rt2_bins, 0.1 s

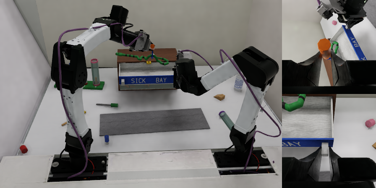R 369 -115 146, 97 0 -23, 0 -100 0, 14. L 332 14 328, 8 -92 -39, -44 31 -84, 18. Camera -765 120 822, 83 -5 -55, -5 -100 0

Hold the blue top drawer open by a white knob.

0 137 128 128 128 128 128 255 124 136 129 128 128 128 255
